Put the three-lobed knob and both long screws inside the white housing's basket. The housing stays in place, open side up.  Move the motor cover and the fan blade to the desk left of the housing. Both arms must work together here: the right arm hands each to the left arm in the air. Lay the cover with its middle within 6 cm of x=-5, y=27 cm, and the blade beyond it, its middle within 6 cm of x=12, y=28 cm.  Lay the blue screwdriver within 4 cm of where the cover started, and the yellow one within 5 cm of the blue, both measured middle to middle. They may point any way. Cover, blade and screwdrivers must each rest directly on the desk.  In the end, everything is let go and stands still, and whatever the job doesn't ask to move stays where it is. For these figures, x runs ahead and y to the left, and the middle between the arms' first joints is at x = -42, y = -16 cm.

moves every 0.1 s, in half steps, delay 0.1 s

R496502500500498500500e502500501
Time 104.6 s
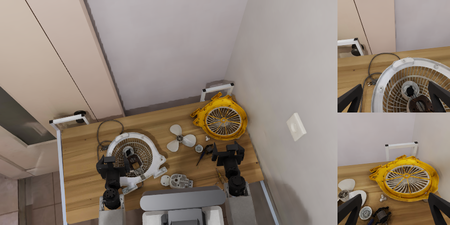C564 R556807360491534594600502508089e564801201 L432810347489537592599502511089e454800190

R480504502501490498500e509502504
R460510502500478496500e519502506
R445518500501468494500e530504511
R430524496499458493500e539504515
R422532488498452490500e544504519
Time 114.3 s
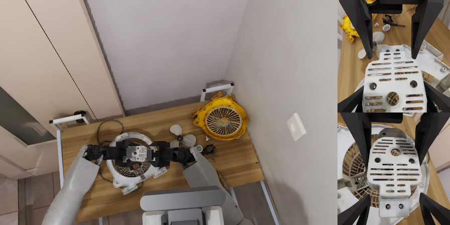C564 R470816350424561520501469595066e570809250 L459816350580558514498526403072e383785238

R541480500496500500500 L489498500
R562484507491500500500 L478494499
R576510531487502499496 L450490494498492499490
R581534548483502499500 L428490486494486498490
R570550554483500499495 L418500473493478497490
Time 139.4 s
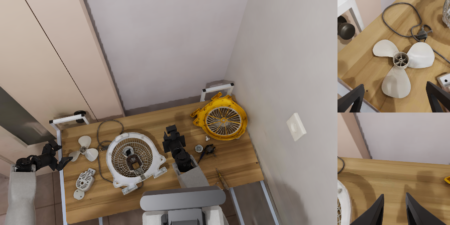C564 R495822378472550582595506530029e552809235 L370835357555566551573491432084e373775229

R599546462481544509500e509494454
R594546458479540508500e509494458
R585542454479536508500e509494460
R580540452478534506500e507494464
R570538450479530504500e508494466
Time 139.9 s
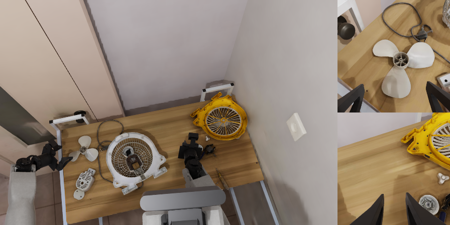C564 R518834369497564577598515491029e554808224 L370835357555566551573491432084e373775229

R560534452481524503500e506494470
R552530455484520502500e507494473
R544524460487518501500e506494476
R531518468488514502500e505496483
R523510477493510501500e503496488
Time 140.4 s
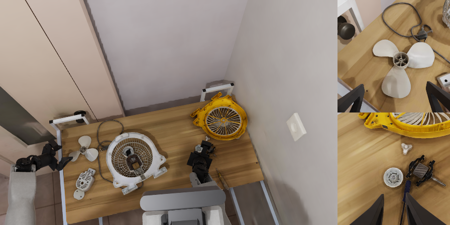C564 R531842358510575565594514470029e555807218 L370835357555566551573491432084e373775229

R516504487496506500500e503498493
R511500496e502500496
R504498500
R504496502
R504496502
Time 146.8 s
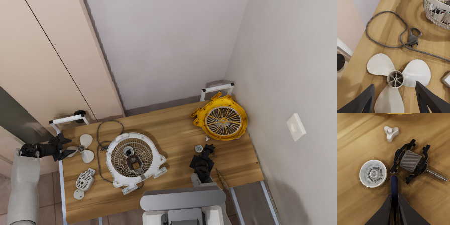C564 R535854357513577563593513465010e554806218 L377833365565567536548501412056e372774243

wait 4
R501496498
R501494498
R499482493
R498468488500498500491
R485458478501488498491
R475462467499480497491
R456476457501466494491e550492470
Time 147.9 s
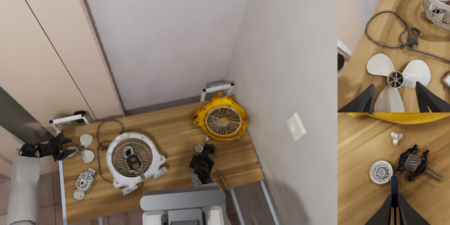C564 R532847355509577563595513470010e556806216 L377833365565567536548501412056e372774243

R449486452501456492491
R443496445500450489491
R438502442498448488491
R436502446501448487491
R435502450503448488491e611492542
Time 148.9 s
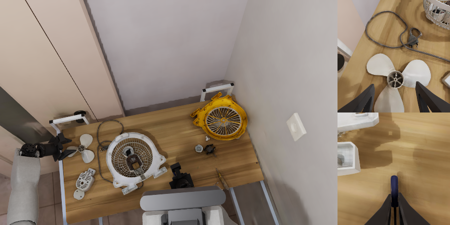C564 R501849332473578557591502541010e590803222 L377833365565567536548501412056e372774243

R493524495
R497514497e517498521
R500506500e522498525
R504502506
R508500508
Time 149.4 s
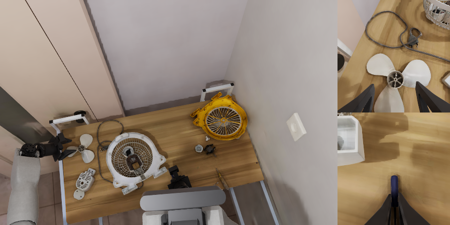C564 R499853330472578556591503542010e592803225 L377833365565567536548501412056e372774243

R505500504
hold
hold
hold
hold
hold
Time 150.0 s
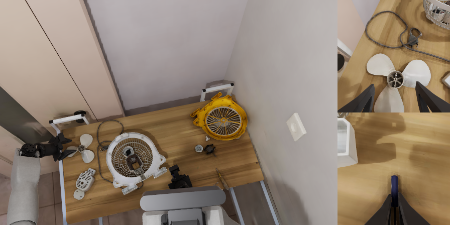C564 R500853331472578556591502542010e593803226 L377833365565567536548501412056e372774243

hold
R500500500500500500516
R500500500500500500516
R500498500500500500514
hold
R500482500e517498516
R500464500e520496520
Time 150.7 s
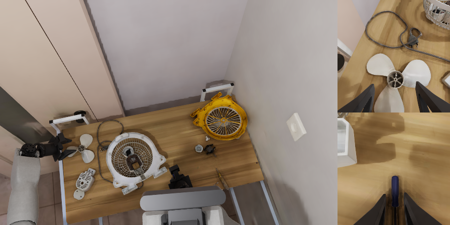C564 R501853331473578556591502541024e594803226 L377833365565567536548501412056e372774243

R502444505502498501511
R498440504502500501511
R496464498500500500506
R493488495e504500506
R495502496e505500509
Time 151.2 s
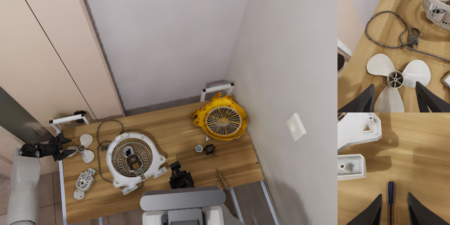C564 R501843333473577558591500541034e596802228 L377833365565567536548501412056e372774243

R495504496
hold
hold
R500500500e501500498
R506498502499500502500e499498493
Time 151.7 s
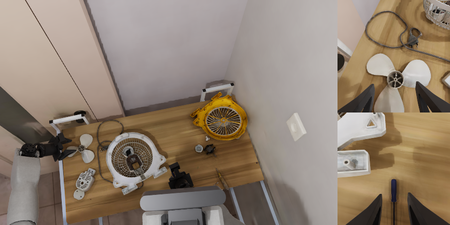C564 R500843331473578557591501542034e596802228 L377833365565567536548501412056e372774243

R514498504500502504500e499498482
R525496507502504505500e499496471
R529500498499502506500e500492461
R535500495499502506500e498490454
R544498499501504507500e496490448
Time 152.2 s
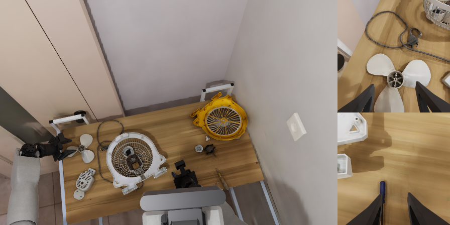C564 R507842334471576558591504541034e597801224 L377833365565567536548501412056e372774243

R552500496502504505500e496486444
R560502491500504504500e496484439
R567504486e497480436
R573504484e497478436
R577504479e498474434
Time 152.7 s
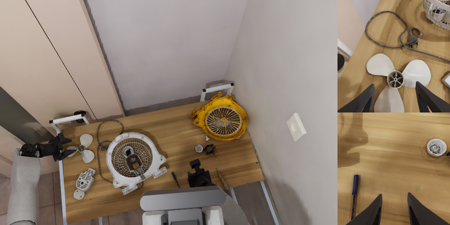C564 R523842336470574561592506538034e597797211 L377833365565567536548501412056e372774243

R577506473e498472434
R580506467499502497500e500470435
R579508463e501468437
R576506461497500497500e499468441
R572506459496498494500e499470447
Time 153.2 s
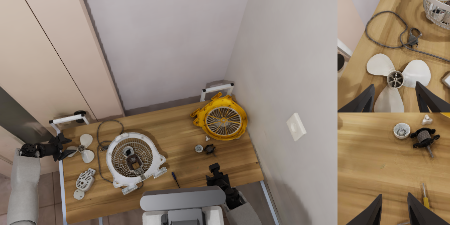C564 R544842331471574561592504538034e598791197 L377833365565567536548501412056e372774243

R562504462496498494500e498472454
R553502464495498496500e500474461
R544502469495500496500e498480469
R532500477e498484475
R516500483e496490483
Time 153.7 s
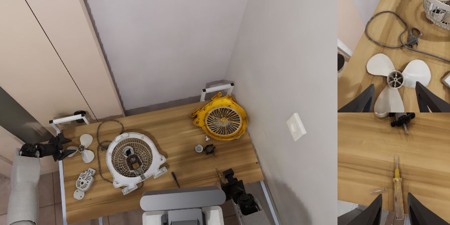C564 R559843324475577558592501539034e598785188 L377833365565567536548501412056e372774243

R504500491e497496492
R497498497
R496498498
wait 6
R501518503498496499500
R499536506498494499500
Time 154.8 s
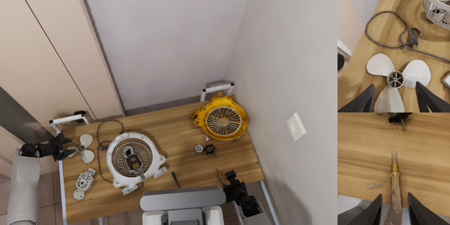C564 R560843323474577558592501539034e598784187 L377833365565567536548501412056e372774243

R502552510
R502554516501496498500
R501538513
R501524507
R502508505
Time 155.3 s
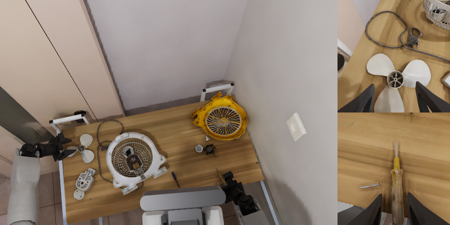C564 R560854324473578556591501542034e598786190 L377833365565567536548501412056e372774243

R502502505
R503500503500500500466
R503500503500500500466
R502502501500500500479
R502502501500500500486
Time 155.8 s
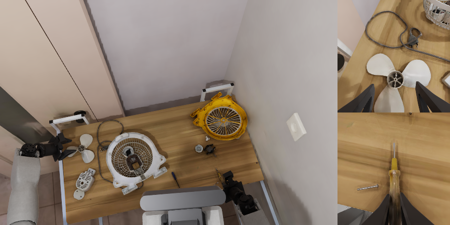C564 R560854324473578557591501542014e598786190 L377833365565567536548501412056e372774243

R502502501500500500486
R502500501500500500486
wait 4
R496488498
R492476499
R467460501500496500490
R442448503502492501490
R407458503502486501490
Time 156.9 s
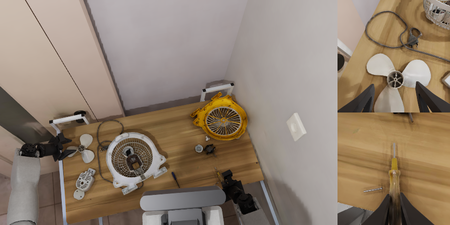C564 R557850324472578556590501543014e598787191 L377833365565567536548501412056e372774243

R386470507502484501490
R373482512502482501490
R372488514504484502490
R384498515504488502490
R401512512502490501490
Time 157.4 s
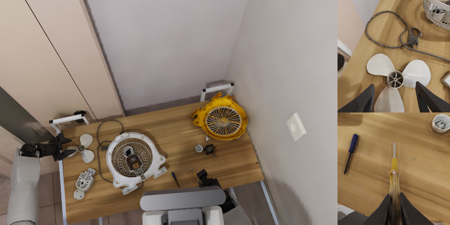C564 R527846324464578551583501556014e594793198 L377833365565567536548501412056e372774243

R435524509500494500490e476524531
R461528509
R485526509
R489520504
R492510503
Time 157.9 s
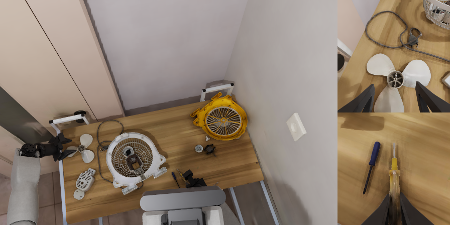C564 R516852325462579549580501559014e589797203 L377833365565567536548501412056e372774243

R492504503
R494498504
R497496503
R497498501
R497496503
R497498501
R497498501
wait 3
R499498502502498501514 L510482498504508502500
R499498502502498501514 L517464496507514505500
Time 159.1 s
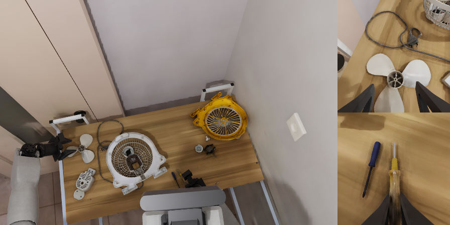C564 R515854325462578550581501559014e588798204 L377833364565567536547501412056e372773243

R500498500500500500513 L537432490512528512500
L547404488517538516500
R501484498 L570414480520546520500
R501468498 L587438477522546520500
R517428496507502503500 L614472469522548518500
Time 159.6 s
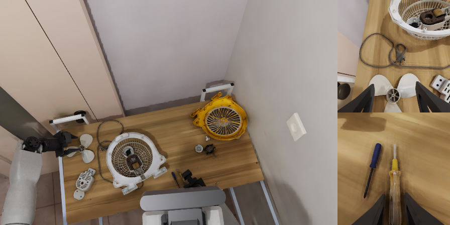C564 R514852325462578550581501559027e588797203 L390816362567570526521516404056e368768241

R531404494510502507500 L632500462521548518500
R562394483514504508500 L638510459519546517500
R577400474513504510500 L637500466521546518500
R580408472512504507500 L625492474521544516500
R570416469509502508500 L618488479520540513500
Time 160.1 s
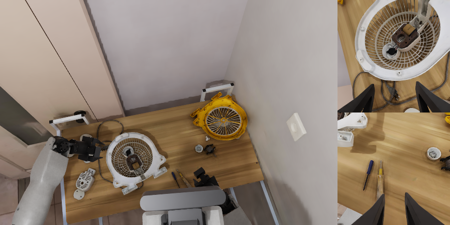C564 R527828325460569560583500556027e596790195 L421816352562578511477531408056e368769240

R563426475509502508500 L605488484519536511500
R559436475509502508500 L598490486517534512500
R563454475508502506500 L594492484517534512500
R561464474508502506500e533436449 L594492484518532510500
R568484475508502506500 L590490484516530509500
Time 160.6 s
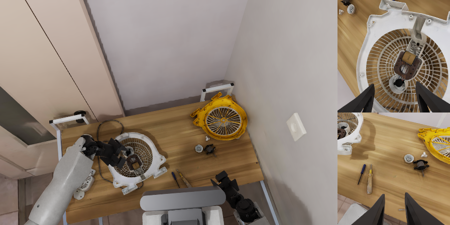C564 R544810321457560568584500554027e605777182 L446816347555583505448539424056e373775245

R570500474508502508500 L588492484515530511500
R568514475504504506500 L579492489514528508500
R559522475502504505500 L569490491512524507500
R552518481505502504500e462482462 L558492492510520507500
R549518482505502504500e422506458 L553494493510520507500
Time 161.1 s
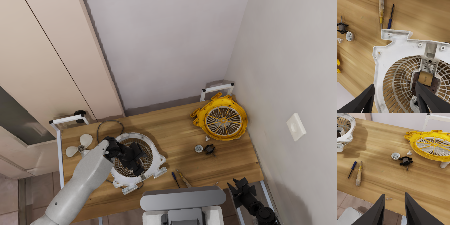C564 R560810317455552572585500553027e608765172 L465816342548588502429540443056e380781251

R551518487505506504500 L560496491510522507500
R549516488504506506500 L563498490512522507500
R544514489503504503500e434514482 L582502488514528508494
R543512490503504503500e435516485 L592508483517534512494
R525510493503504503500 L601518483517536512493e548522549
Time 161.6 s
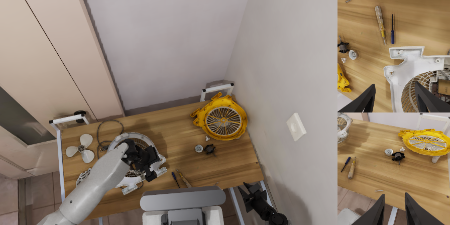C564 R572813314455548575586500552027e593767166 L480818339541591501415538462051e388786257

R512504498 L600522485518534510500e547518549
R504500500e447522501 L590524489518534510494
Re431530503 L586526494517534512500
R500498504e426530505 L592530490517534512494
R497498503 L597534483515534511500
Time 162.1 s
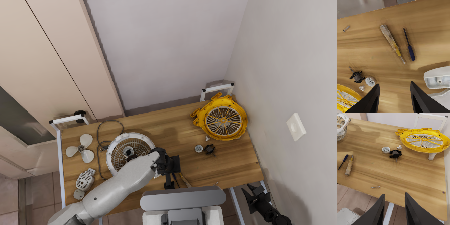C564 R574814313455547576586500551027e582771165 L503825333531595503405531495041e401791267

L592532483515532511494e555508550
Re446522509 L586532487515532511500e549498558
Re432526512 L583526495517532512494
L582526503517530512500
R495498502 L592528490515532511495e564496558
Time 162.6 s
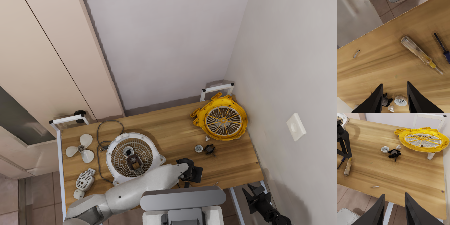C564 R574814313456547576587500550027e573775166 L524835328521597508405519525031e416794277

Re464514508 L593532482513534510500e563488566
R503502497e457516510 L589530491517534512500
L587524505519532511500
R495500502 L576520496514526508500e563478560
L563520486508522506500e547470562
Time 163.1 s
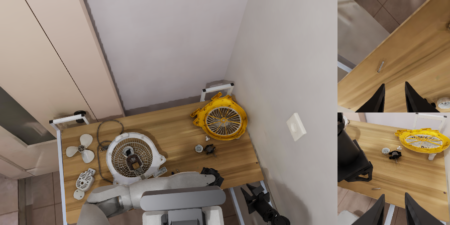C564 R574814313456547576587500550027e567777168 L545844324514598515415504552027e431793288

Re478508506 L531504505507510503500
Re481508505 L507492525
L495496515
L495502502
L495504502
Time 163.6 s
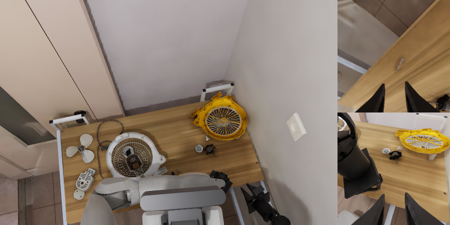C564 R574814313455547576586500550027e565778168 L552845323514597517419502558027e437790295

L497502503
L497502501
hold
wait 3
L499506502499504502500
L497512501499508502500
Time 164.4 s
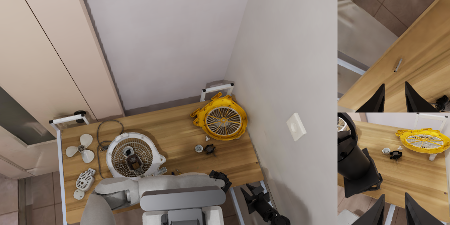C564 R574814313455547576586500551027e565778168 L551845323514598517418501558027e437790296

L497512501500508500500e495480526
L498510504500506500500e493476532
L496506514502506501500
L497504516500504500500
L498508506500506500500
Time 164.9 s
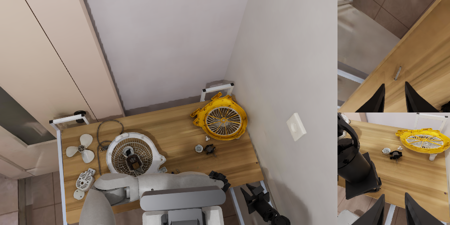C564 R574814313455547576586500551027e565778168 L551849323514598516422501562027e436787299

L496512500500508500500
L496512500500506500500e495486515
L497512503e498488514
L499510508
L502506505
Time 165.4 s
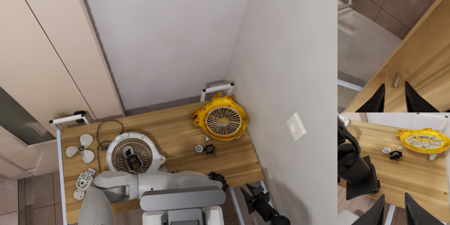C564 R574814313455547576586500551027e565778168 L550852322514598515425501566027e435785301

L502506501
L503506497
L503506497
L503506497
L503506499
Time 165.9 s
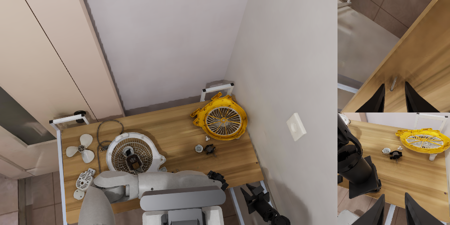C564 R574814313455547576586500551027e565778168 L550853323514598516424501565027e435785301

L503508497
L503508497
L504508495
L500500500
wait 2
L503500497
L503502497500500500495
L503504499500500500495
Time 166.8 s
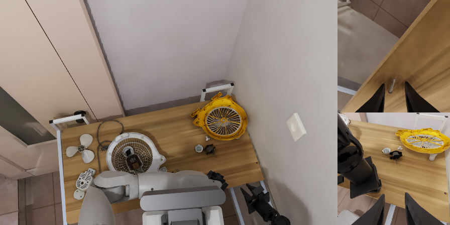C564 R574814313455547576586500551027e565778168 L549854324514598516424500565026e435785301

L503504499500500500495
L502504496498500499495
L502504496498500499495
L502504496498500499495
L502504496498500499495
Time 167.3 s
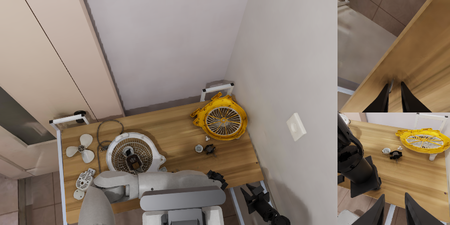C564 R574814313455547576586500551027e565778168 L549854324514598517424500565016e435785301

L502504496498500499495
L502504494498500499495
L502504494498500499495
L502504494498500499495
L503504493
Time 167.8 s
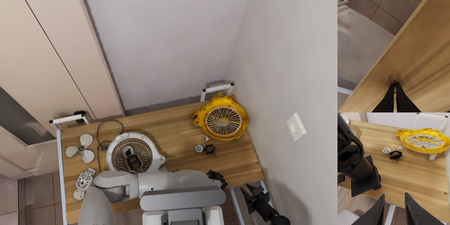C564 R574814313455547576586500551027e565778168 L549854325514598517424499565002e435785301

L503504493
L503504493
L499492493
L494480493
L475456502494488498500
L455436518495478496500
L420434539492466494500
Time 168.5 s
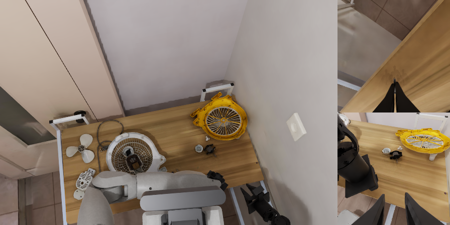C564 R574814313455547576586500551027e565778168 L548850323515598513421504562002e432785301

L395442546489460495500
L376452549486454496500
L372456549487452494500
L373460545485454494500
L372460543485454495500
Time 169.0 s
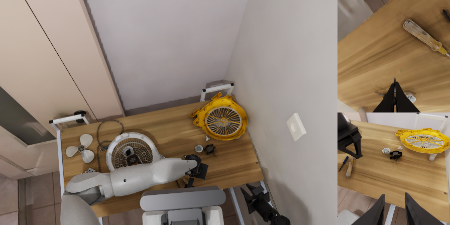C564 R574814313455547576586500551027e565778168 L524835335519598508405516528002e411780297

L372460545485454495500
L373456545486454496500
L374466544485454495500
L375476542485454495500
L375500542485454495500
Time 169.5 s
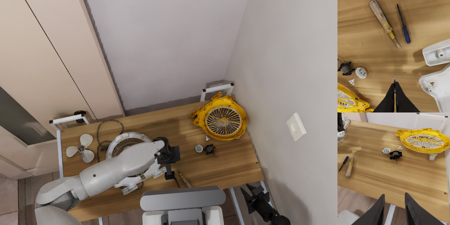C564 R574814313455547576586500551027e565778168 L493824347524597502405524482002e389772287

L378520541485454495500
L388546536486460496500
L403562528488468497500
L430574515492482499500e493514466
L452580510496490500500e507522475
